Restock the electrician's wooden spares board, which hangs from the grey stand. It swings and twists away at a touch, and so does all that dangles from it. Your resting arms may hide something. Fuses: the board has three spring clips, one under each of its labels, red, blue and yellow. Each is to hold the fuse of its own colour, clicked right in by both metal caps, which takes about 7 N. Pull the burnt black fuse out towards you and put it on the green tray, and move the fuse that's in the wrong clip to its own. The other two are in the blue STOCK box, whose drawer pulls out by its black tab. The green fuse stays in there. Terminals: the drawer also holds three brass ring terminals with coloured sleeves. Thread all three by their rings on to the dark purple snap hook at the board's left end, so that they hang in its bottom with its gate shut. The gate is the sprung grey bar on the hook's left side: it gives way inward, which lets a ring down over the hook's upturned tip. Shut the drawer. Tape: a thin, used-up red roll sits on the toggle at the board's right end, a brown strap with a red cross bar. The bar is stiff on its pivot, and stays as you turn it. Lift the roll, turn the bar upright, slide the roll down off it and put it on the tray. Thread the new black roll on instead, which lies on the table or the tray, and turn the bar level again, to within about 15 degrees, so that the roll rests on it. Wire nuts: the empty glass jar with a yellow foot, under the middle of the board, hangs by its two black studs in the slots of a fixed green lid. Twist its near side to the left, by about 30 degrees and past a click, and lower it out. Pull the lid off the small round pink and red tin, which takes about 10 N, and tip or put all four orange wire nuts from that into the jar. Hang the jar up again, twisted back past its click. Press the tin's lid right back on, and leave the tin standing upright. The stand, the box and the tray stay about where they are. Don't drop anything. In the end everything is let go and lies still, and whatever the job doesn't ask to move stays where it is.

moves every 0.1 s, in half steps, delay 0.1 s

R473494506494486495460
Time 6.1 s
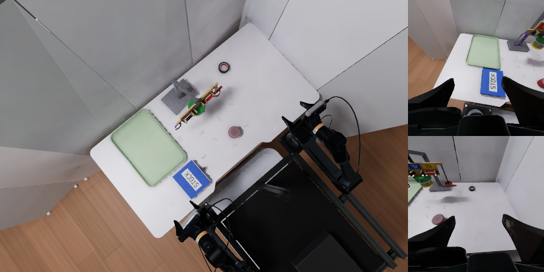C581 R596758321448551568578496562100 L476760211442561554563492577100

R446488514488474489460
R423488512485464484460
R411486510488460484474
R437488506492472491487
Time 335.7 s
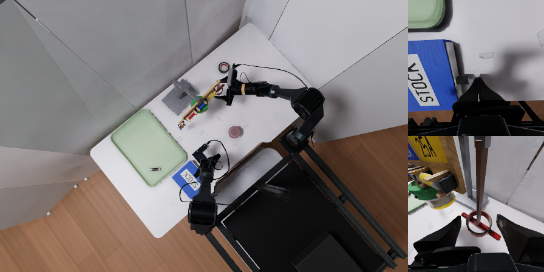C581 R513786354413547515517500599074 L502814260500600501575499566000

L498460506
L498464506
L496470507
L498474509
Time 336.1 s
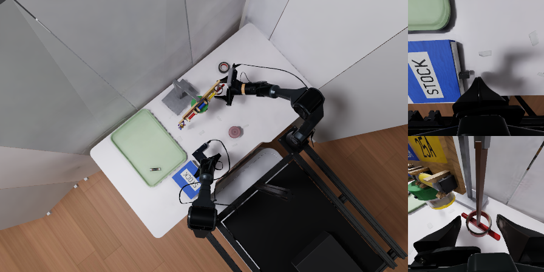C581 R513786354413547515517500599074 L502809260500600500575500566000

L498474509504498498500
L498476509
L498486506503498500500
L498496506
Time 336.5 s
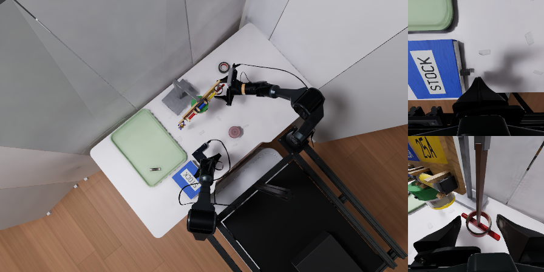C581 R513786354413547515517500599074 L503807259500600500574500567000

L498498506
L496496507
L496496507
L496496507
L496498507
L496496507
L498496506
L498498506
L498498506
L498498506
L498498506
L498496506
L498496506
L499498504
R500498500500500500460 L515498532510494495500
R500500500500500500460 L532498557518488489500
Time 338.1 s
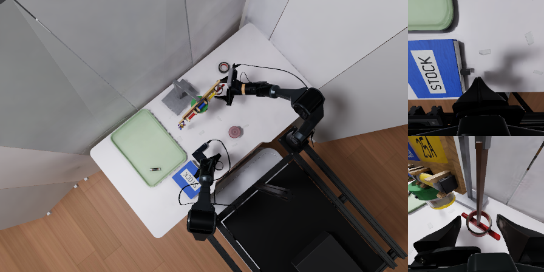C581 R513786354413547515517500599060 L503806260501600500574499567000

R500500500500500500460 L543498572524484484500
R500500500500500500460 L551496582529482483500
R500500500500500500460 L552494586529480483500
R500500500500500500460 L548494579526480483500
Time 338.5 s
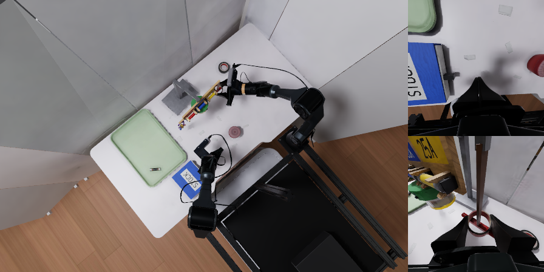C581 R513785354413547515517500599044 L509806271508599514567484573000

R500482500500494503460 L546492581527480481500
R500462503500490506490 L547488583527478481500
R499456502502488507490 L542488577526480483500
R499460507502480507490 L542484579527478481500
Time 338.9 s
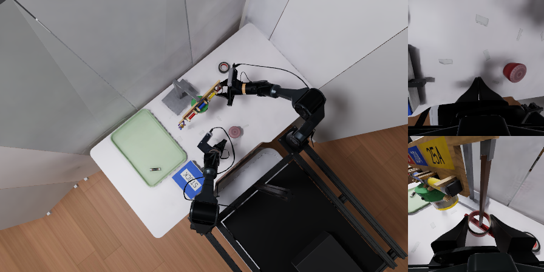C581 R513782353411545511513501599044 L516806283515595528556469577000

R502468507500472506490 L542482582527476481500
R503478505499472504490 L537482573524478484500
R505480504499468504490 L535478576526476483500
R505476504499466504490 L534476580530474481500
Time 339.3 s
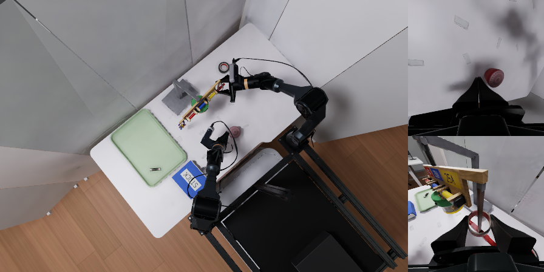C581 R513776353409540497497501600044 L522804293519589541542455579000

R505480504499472504490 L527478569524478484500
R503490503499484502490 L524478564523480486500
R502502501 L523476562523480486500
R500506506 L522470572526474483500
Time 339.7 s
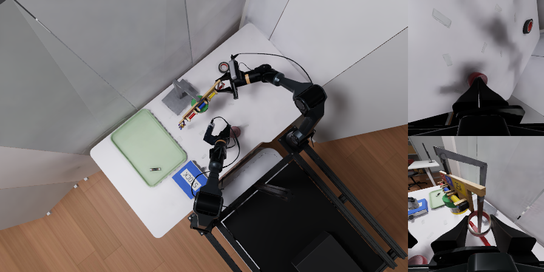C581 R513772353408537486485500599044 L526802303521582554527443577000

R501508508 L521466582530468481500
R501506508 L518462585534464479500
R501506508 L514462584534462479500
R501508508 L510462580534462476500
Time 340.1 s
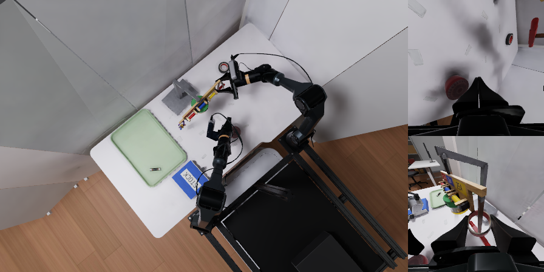C581 R513772353408538486485500599044 L529798315517571569505430571000

R501508508 L506460575534464479500
R501506508 L502460568533460478500
R501506508 L496462563531458479500
R501506508 L491464556530458481500
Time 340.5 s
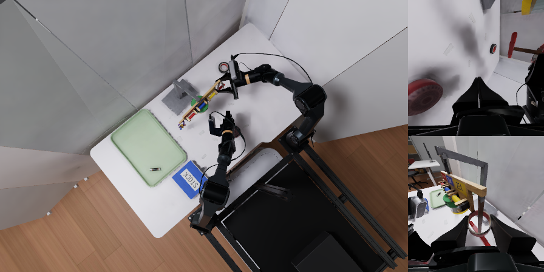C581 R513772353408538486485500599044 L530793326508557582483420557000

R501506508 L486468549530458481500
R501506508 L480470541529456483500
R501506508 L477470536529456483500
R500506506 L473474527527456484500
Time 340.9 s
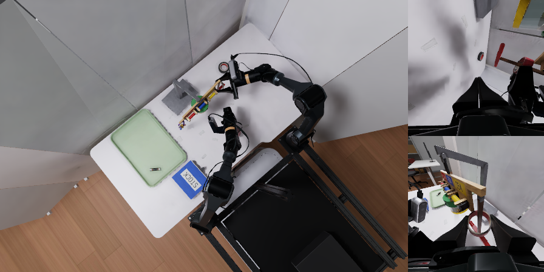C581 R513772353409538486485500599044 L527790333492545589463416539000

R500504503 L472476520527454484500
L471480512526454486500
L473484503523458489500
L477486499518468492500
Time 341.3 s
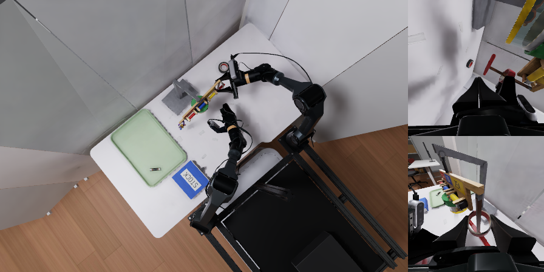C581 R513773353409538486485501599044 L523789336473535590449416517000

L480488496515474495500
L483490495515474495500
L483492493515474495500
L485492492514476496500
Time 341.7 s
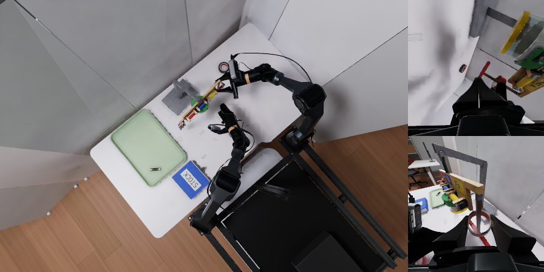C581 R513773353409538486485501599044 L519788335461530587444417504000

L490490494508486499500
L494488498503494503500
L497490500
L499488502
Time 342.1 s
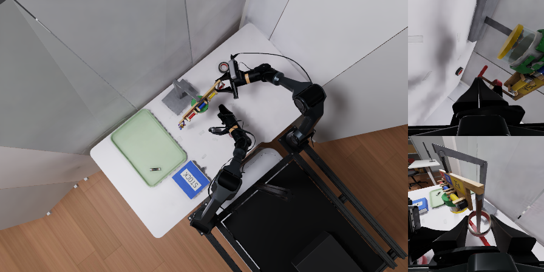C581 R513773353409538486485501599044 L518789334457529586443418499000

L499488502
L499488502
L499488502
L499488502
L499488502
L499488502
L499490502
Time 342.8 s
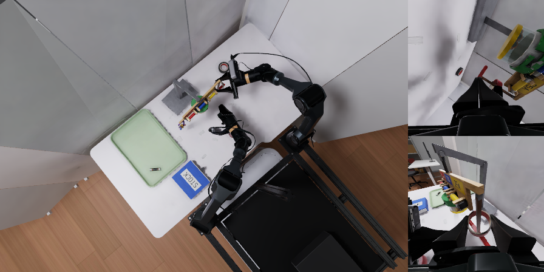C581 R513773353409538486485501599044 L518788334457528586444417499000

L500492500
L502492501
L502492501
L500494500
L500494500
L500494500
L500494500
L500494500
L500494500
L500496500
L500496500
hold
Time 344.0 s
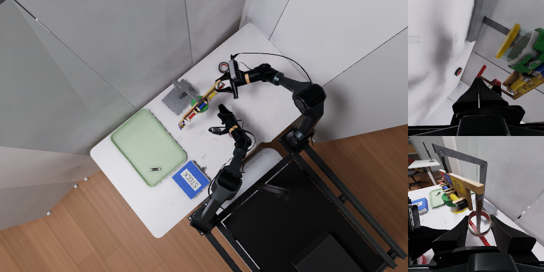C581 R513773353409538486485501599044 L518788334456528586444417498000

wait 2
L487486524506496511500
L473476549511490523500
L468478552510490528500
L458486557508490531500
L453490563508490531500
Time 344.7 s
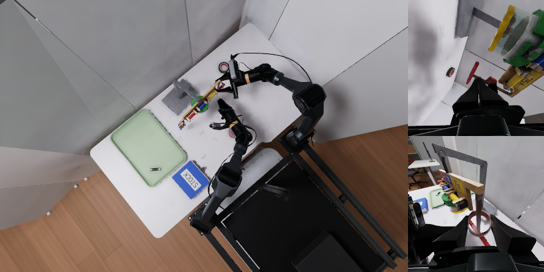C581 R513773353409538486485501599044 L516783341451518585453412491000

L461492554506492524500
L469514545503494508500
L477536538501496493500
L499552528502500483500
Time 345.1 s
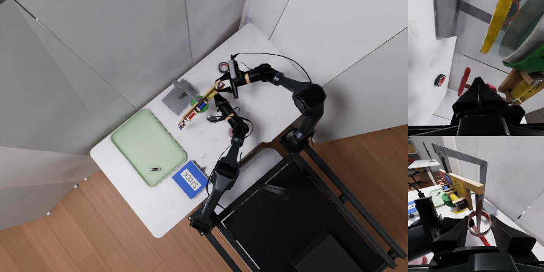C581 R513773353409538486485501599044 L509782349445509583462409484000

L518566519501502477500
L524568515503500476500
L522568514504500474500
L528558519502500473500
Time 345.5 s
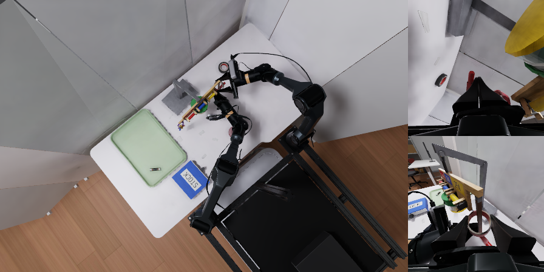C581 R513773353409538486485501599044 L510789353444512582452415480000

L531548522501500474500
L534536525503500476500
L536530526503500476500
L536528526503500476500
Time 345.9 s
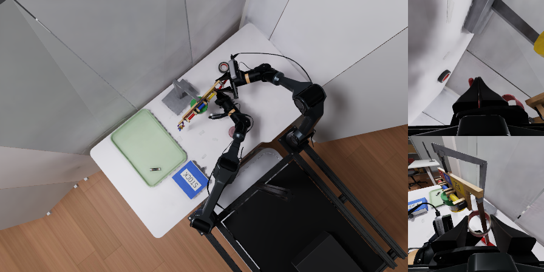C581 R513773354409538486485500599044 L514793357444516581441423474000

L537526524503500476500
R498498496 L536522523503498476500
R498498496 L533520521504496477500
L524518513500498484500
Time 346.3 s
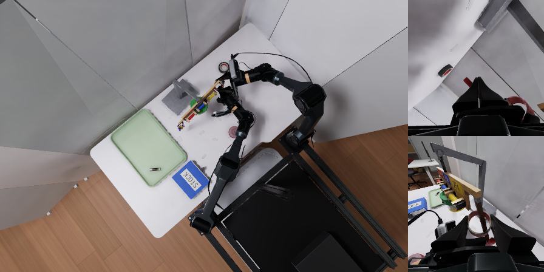C581 R513773354409539487485500599044 L518795361443520580432434468000

L514516505498500493500
L497508495497504503500
L482500490498508509500
L473496476497508516500
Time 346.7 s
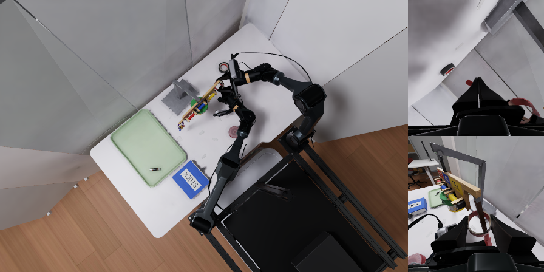C581 R514773354409539487486500599044 L518796359443522579432433469000

L471490469498506520500
L485482460493508529500
L498476451491512535500
L503470439487514533500
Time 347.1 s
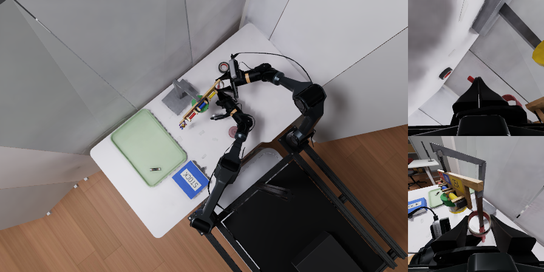C581 R514773354409539487486500599044 L514793353443517581441423475000

L511470435486516528500
L513476445487516521500
L514486454488514508500
L514496459489512498500
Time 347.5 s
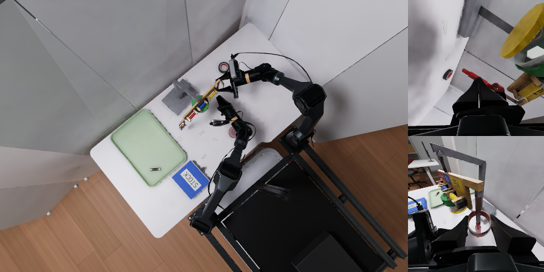C581 R513773354409538486485500599044 L515787343448516584450415485000

L515502465488512492500
L518508470488512492500
L515512476490510494500
L514512478490508494500
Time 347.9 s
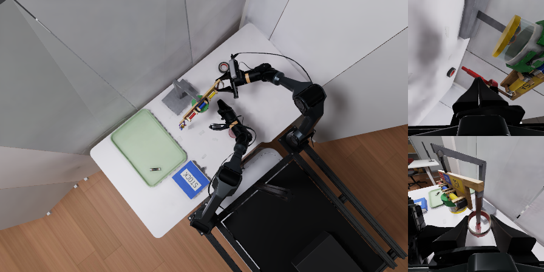C581 R513773354409538486485500599044 L516785338452521585447416491000

L513514479491508492500
L511512481491506492500
L510514479491506492500
L509516484493506496500
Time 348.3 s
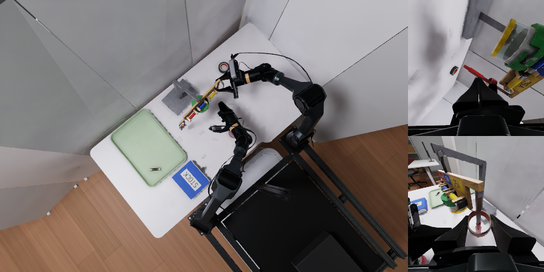C581 R513773354409538486485500599044 L517785336454524586445417494000

L508516491494504498500
L507516495496504502500
L505514497
L505514497
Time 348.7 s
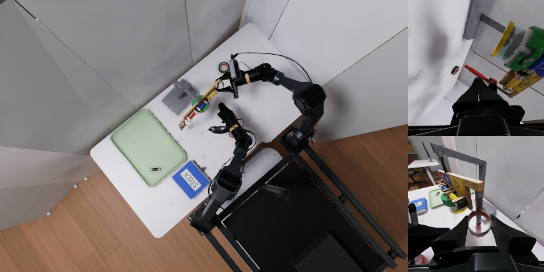C581 R513773354409538486485500599044 L518785335455525586444417495000

L505514497
L505514497
L505514497
L505512497
L504510498
L503508500
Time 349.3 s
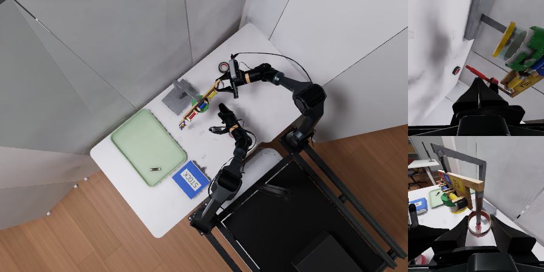C581 R513773354409538486485500599044 L518786335456526586445417497000

L503506500
L502506501
L500506500
L503506500
L502506501
L500506500
L500506500
L500506500
L500506500
L500506500
R498516499501502498490 L483492480
R495532496 L465478458
R495548496500506497490 L452464445503498500500
R497546500498506496490 L460460457
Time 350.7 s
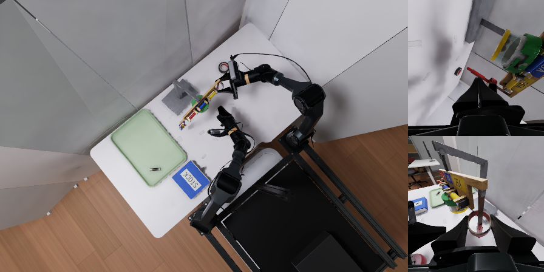C581 R513775352409538486484500599044 L515785329458528586445417500000

R499548504498508496490 L456460456506496500500
R500548506500510497490 L450458448504496501500
R502554504501510496490 L442454439504496501500
R502546504501510496490 L451460452504494501500
